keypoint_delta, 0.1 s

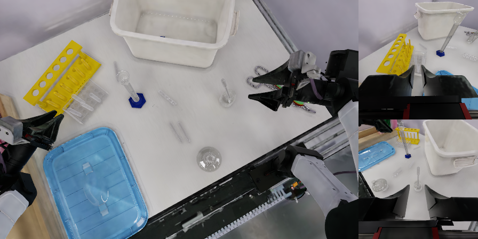R 196 576 211, -93 22 29, 30 2 95, 44. L -353 619 145, 44 10 89, 90 -2 -44, 23. Camera 741, -1 98 21, 100 1 0

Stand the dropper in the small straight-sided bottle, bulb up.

done
